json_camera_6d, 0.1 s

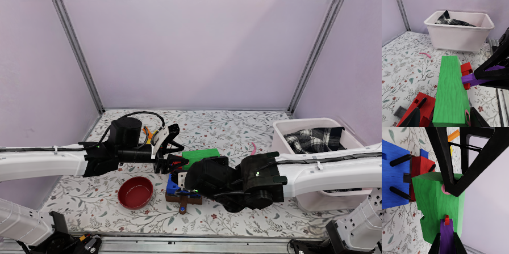R 45 115 540, -23 -15 96, -3 -99 -16, 15. L -27 88 572, 92 10 39, 25 60 -76, 58. Camera 649, -1 -77 -64
{"right": {"position": [0.045, 0.115, 0.540], "rotation": [-0.972, 0.070, -0.223, -0.033, -0.986, -0.163], "gripper": 0.015}, "left": {"position": [-0.027, 0.088, 0.572], "rotation": [0.310, -0.793, -0.525, 0.254, 0.601, -0.758], "gripper": 0.058}}

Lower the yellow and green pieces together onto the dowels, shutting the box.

{"right": {"position": [0.040, 0.105, 0.535], "rotation": [-0.970, 0.038, -0.240, 0.005, -0.984, -0.178], "gripper": 0.000}, "left": {"position": [-0.067, 0.098, 0.583], "rotation": [0.361, -0.825, -0.436, 0.276, 0.541, -0.795], "gripper": 0.058}}
